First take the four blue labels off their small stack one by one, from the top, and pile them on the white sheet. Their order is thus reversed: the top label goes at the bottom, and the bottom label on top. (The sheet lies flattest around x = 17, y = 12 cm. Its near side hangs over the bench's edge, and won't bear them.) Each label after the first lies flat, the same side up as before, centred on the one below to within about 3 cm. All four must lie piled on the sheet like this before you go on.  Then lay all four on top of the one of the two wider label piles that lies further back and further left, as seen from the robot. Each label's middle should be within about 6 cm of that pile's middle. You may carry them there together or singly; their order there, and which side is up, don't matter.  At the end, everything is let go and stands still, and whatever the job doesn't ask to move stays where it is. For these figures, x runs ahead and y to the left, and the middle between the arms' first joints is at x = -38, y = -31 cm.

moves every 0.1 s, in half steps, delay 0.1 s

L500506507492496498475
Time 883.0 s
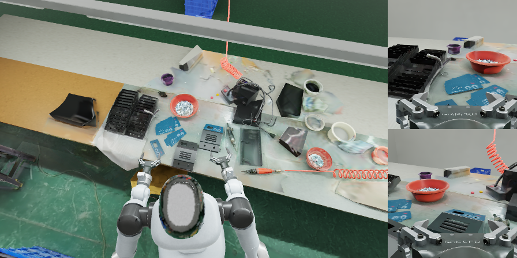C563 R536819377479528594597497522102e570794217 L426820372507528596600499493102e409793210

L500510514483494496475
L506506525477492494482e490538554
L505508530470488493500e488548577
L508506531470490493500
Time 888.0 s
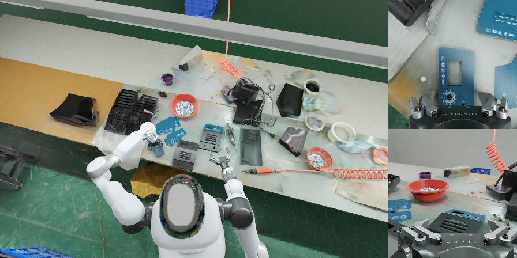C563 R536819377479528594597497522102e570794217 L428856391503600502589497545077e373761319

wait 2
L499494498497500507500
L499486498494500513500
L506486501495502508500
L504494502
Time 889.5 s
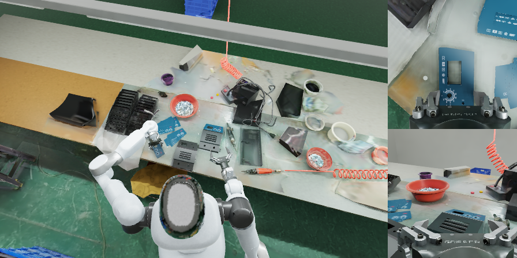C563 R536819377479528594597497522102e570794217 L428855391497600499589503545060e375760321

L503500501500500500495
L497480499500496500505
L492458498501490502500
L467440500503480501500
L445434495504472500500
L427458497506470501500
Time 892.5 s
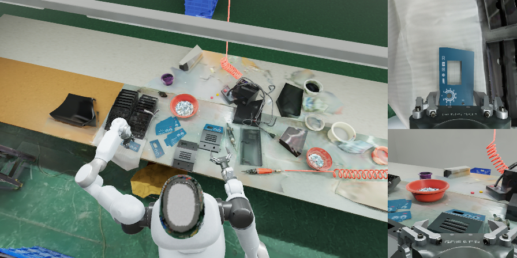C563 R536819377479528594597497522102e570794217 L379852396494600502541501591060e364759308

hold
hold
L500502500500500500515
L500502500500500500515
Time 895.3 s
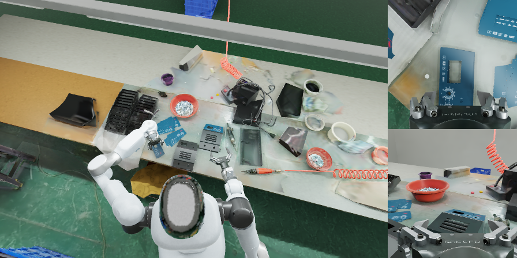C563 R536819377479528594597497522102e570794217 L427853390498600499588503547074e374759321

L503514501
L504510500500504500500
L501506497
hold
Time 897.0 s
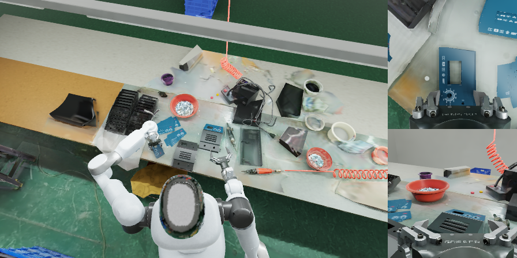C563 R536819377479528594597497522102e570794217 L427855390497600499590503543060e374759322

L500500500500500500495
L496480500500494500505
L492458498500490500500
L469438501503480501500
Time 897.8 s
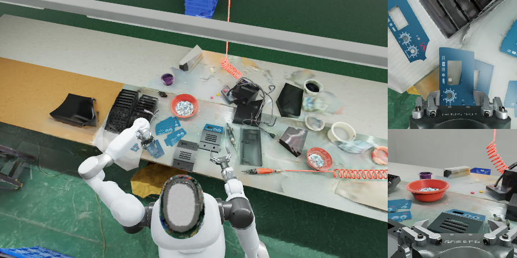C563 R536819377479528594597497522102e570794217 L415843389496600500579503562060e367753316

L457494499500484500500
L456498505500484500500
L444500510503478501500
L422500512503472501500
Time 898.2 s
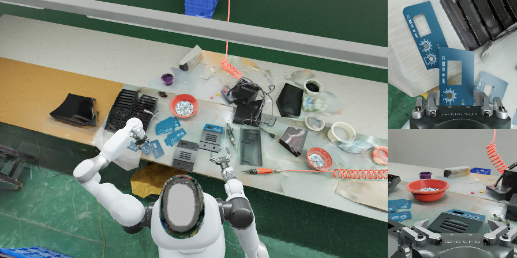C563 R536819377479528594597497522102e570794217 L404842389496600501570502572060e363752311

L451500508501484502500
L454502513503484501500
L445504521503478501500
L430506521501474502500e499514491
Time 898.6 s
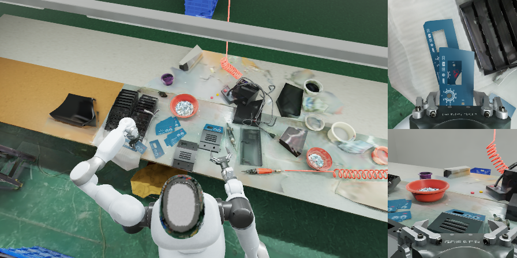C563 R536819377479528594597497522102e570794217 L393842391495600502559502580060e361751308

L452504514502482499500e501518494
L470516512502484499500
L474522512500486500500
L474524512501486502500
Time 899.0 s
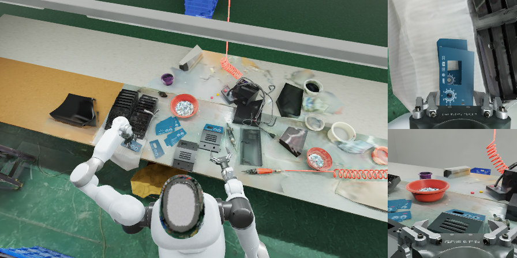C563 R536819377479528594597497522102e570794217 L384844394495600502548501588060e361753307

L480520510501490502500
L485516507500492500500
L492510505e507520500
L495510503e508522497
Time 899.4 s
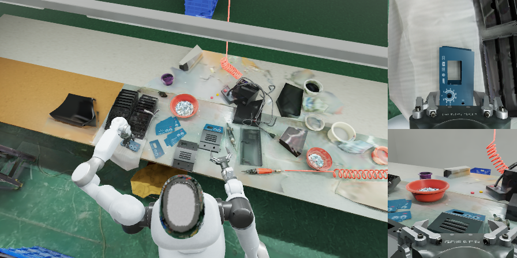C563 R536819377479528594597497522102e570794217 L380848396494600502543501590060e362755308

L502514503502496499500
L499516503
L497516502
L498512504500498500500
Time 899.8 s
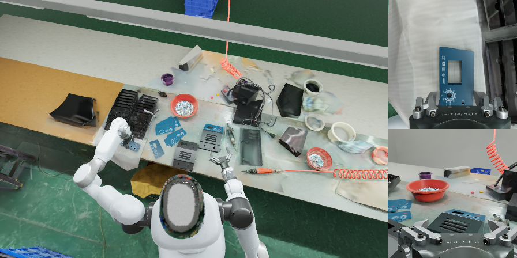C563 R536819377479528594597497522102e570794217 L379850396494600503541500591060e363757307

L501508502
L503504501e506512501
hold
hold
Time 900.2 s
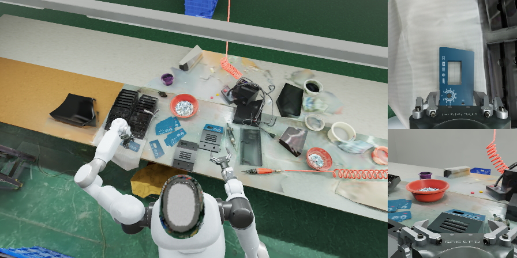C563 R536819377479528594597497522102e570794217 L379852396494600503540500592060e363759308

hold
hold
hold
L500500500500500500515
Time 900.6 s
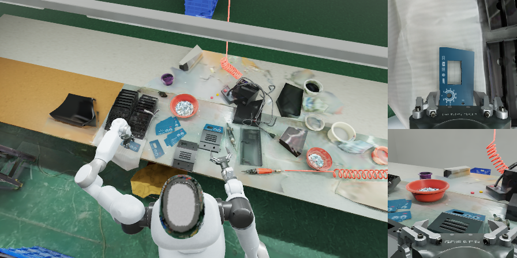C563 R536819377479528594597497522102e570794217 L379852397494600503540500592060e363759307

L498500501500500500515
L511484498500504500512
L522470498497508499500
L548466497499520498500
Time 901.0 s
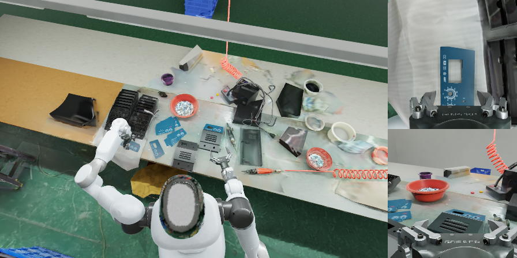C563 R536819377479528594597497522102e570794217 L380850396494600502542501591074e363759308

L566472495499526498500
L558484494499522498500
L559492495499522498500
L565496489499526498500
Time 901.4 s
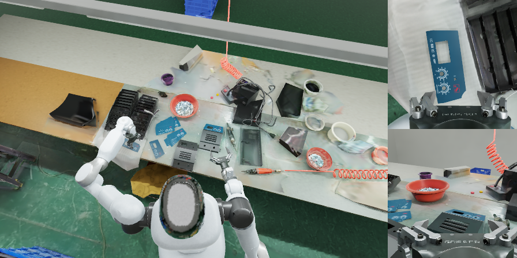C563 R536819377479528594597497522102e570794217 L391846395495600501555502584075e364758309

L572498489499528498500
L570496491497528499500
L573498491497528499500
L571498492499526498500
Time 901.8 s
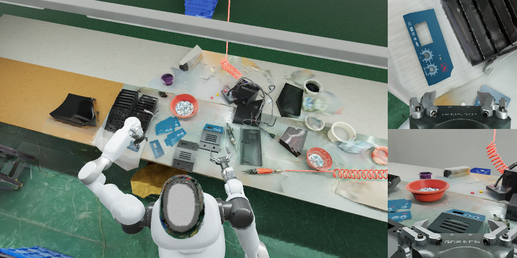C563 R536819377479528594597497522102e570794217 L404846393496600500569503572075e367760312

L567504490499528498500
L566508491499528498500
L563510490497526499500
L537506495498514501500e509486518
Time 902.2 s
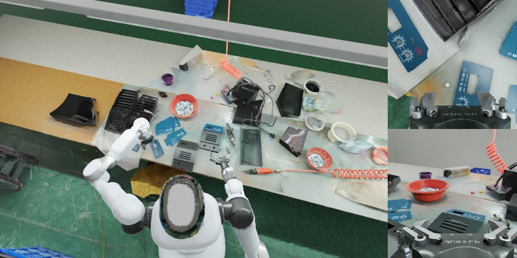C563 R536819377479528594597497522102e570794217 L418847391497600500582503557075e370761316

L525512498500512500500e505482516
L519518497500512500500
L520522494498512501500
L519518497500510500500
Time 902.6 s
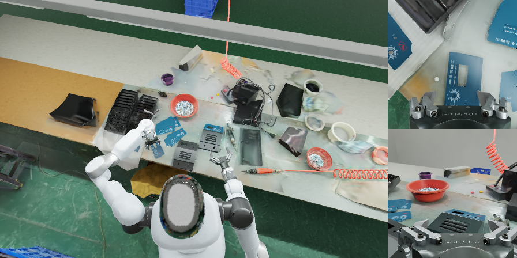C563 R536819377479528594597497522102e570794217 L423850390497600499587503549075e372760319

L515516497500508500500e503486512
L508510497e500478512
L503506501
L501510502500502500500
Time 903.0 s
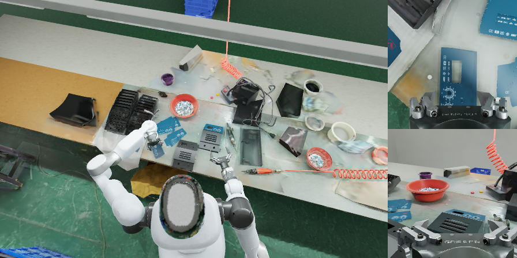C563 R536819377479528594597497522102e570794217 L426853390497600499589503545075e374759321

L503514498
L503516498499504498500
L502514499
L499508498e500488507
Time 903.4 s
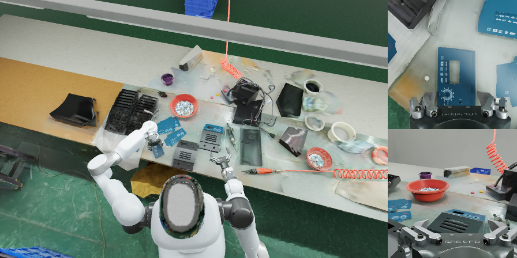C563 R536819377479528594597497522102e570794217 L427855390498600499590503543075e374759321

Le500486507
hold
hold
hold
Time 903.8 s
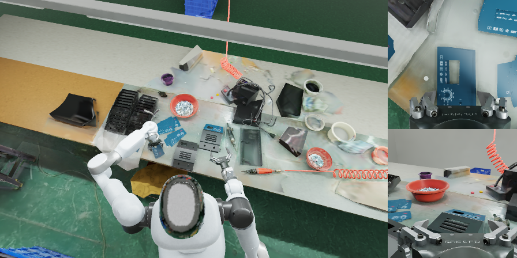C563 R536819377479528594597497522102e570794217 L427856390497600499590503542075e374757322

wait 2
L497500499500502500500
L492500498500506500500
L493500497
L497500499
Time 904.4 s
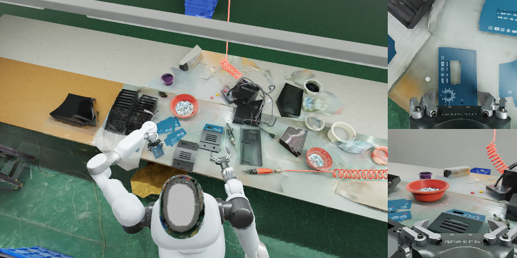C563 R536819377479528594597497522102e570794217 L426856389498600499591503541075e374757322

L500500500
hold
L497500499
L494500499501504502500
L494500499
hold
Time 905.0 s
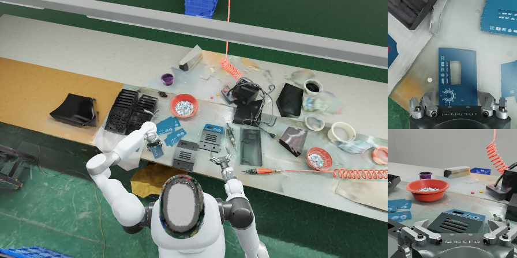C563 R536819377479528594597497522102e570794217 L425856389497600499592503540075e373757321

hold
hold
L500500500500500500480
L500500500500500500480
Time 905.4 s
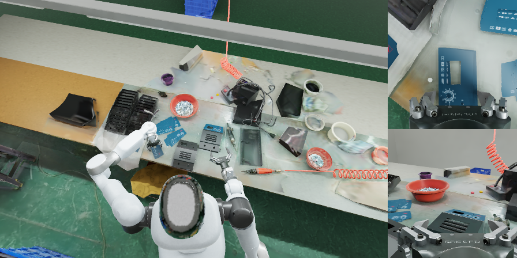C563 R536819377479528594597497522102e570794217 L425856389497600499592503539072e373757321

L499500498500500500485
L498502497
hold
hold
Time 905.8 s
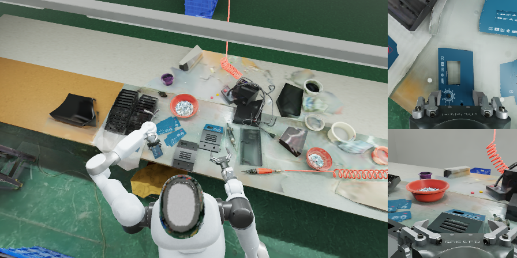C563 R536819377479528594597497522102e570794217 L425855390497600500592503539056e373757321

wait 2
L499502498500500500521
L499502498500500500521
L502502499500500500515
L506498501
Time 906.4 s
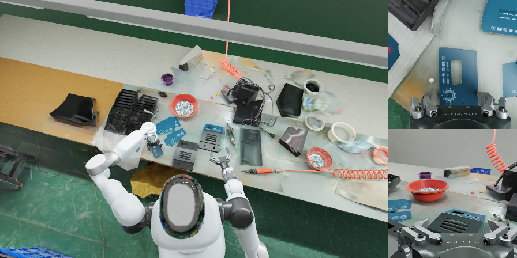C563 R536819377479528594597497522102e570794217 L425856389497600499592503540075e373756321

L501498502e500486507
L498500501500502500500e500482507
hold
L496500500
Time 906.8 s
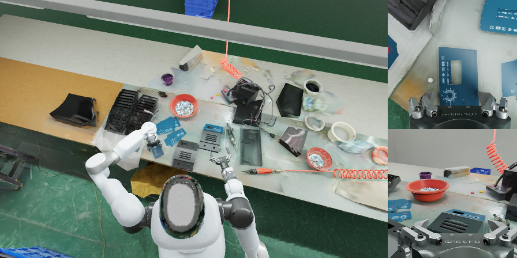C563 R536819377479528594597497522102e570794217 L425856389497600500592503539076e373755322

hold
hold
hold
L497498499500500500478
L497500499500500500478
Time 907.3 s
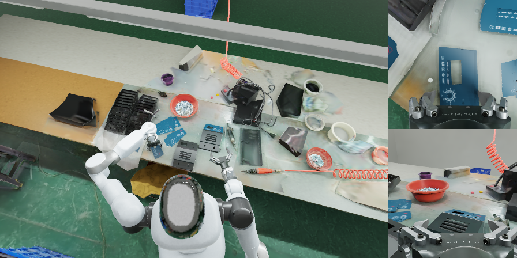C563 R536819377479528594597497522102e570794217 L425856389497600500592503538074e373755322

L497500499500500500484
L496502498498500501495
L496502498498500501495
L496504498501500502495
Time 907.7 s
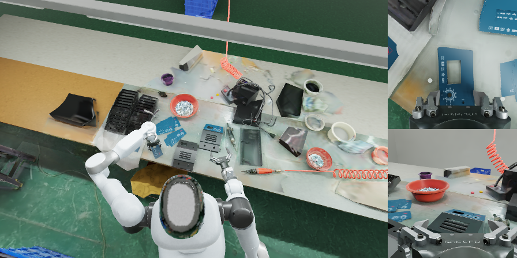C563 R536819377479528594597497522102e570794217 L425855389498600500592502538059e372754322

L498504497
L498504497
L498504497
L498504497
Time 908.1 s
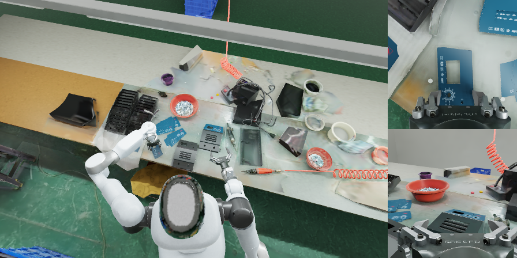C563 R536819377479528594597497522102e570794217 L425855390497600500592502538057e372754322

L498504497500500500520
L498504497500500500520
L501502497500500500515
L506500501
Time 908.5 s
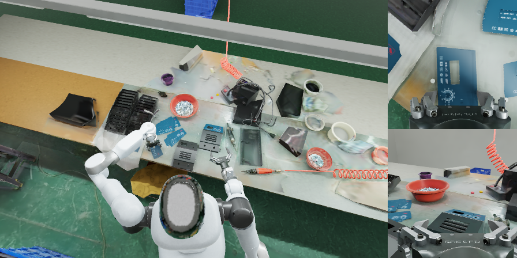C563 R536819377479528594597497522102e570794217 L424856389497600500592503539074e372754321

L502502503499498498500
L499502503
hold
Le502492506
